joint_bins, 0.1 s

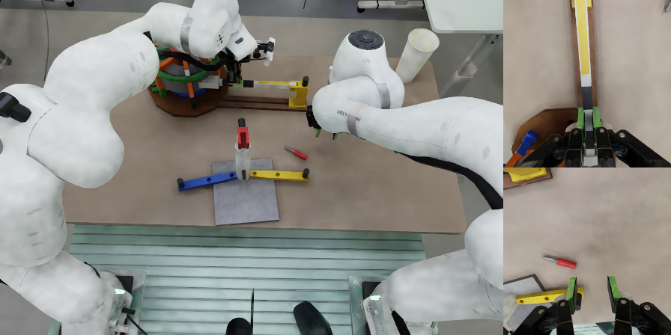R joints 17 -12 9 -140 6 127 32, 407 -203 107, -3 4 -100, -15 -99 -3, 39. L joints -30 22 0 -96 -10 122 69, 571 42 109, -1 -15 -99, -100 3 1, 13. Camera -150 0 1036, 44 0 -90, 2 -100 1

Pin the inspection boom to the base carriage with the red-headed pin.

132 131 128 129 125 128 102 121 128 128 128 128 128 128 128 1
